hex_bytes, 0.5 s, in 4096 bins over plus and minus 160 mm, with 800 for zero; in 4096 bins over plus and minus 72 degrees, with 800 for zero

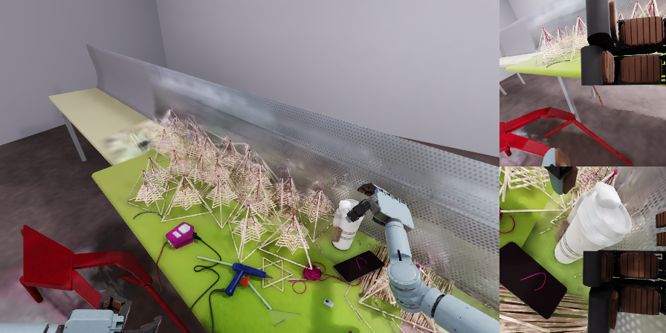R 371 560 579, -43 86 26, -67 -12 -73, 123, tips -76 -50 122, -115 -188 105, -91 -201 101, -14 -82 63, 5 -92 53. L -360 713 312, -31 47 83, 95 7 32, 147, tips -81 47 121, -118 210 87, -92 222 82, -12 82 61, 8 92 52. Base. Camera 740, 1 55 83, 100 -1 0

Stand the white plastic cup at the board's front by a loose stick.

82881284D80B809827239800800800800800800800800800800800800800800800800800800800800800008800800800800800800800800800800800800800800800800800800
